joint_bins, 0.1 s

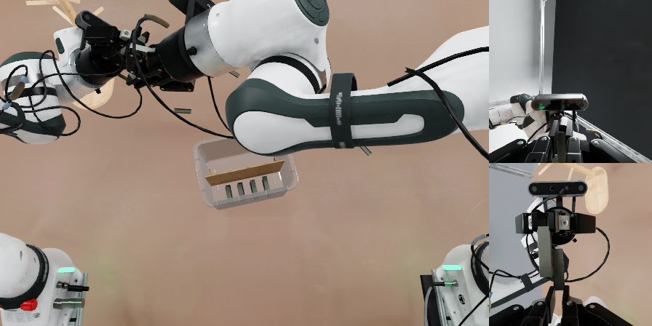R joints 38 13 32 -103 16 163 61, 286 211 455, 11 75 -65, -7 -65 -76, 13. L joints -8 9 0 -147 -110 54 60, 371 210 463, -9 -74 66, 7 66 75, 13. Camera -93 20 1037, 36 1 -93, -1 -100 -1

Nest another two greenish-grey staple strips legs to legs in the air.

128 128 128 128 128 128 128 0 129 128 127 128 128 128 128 0
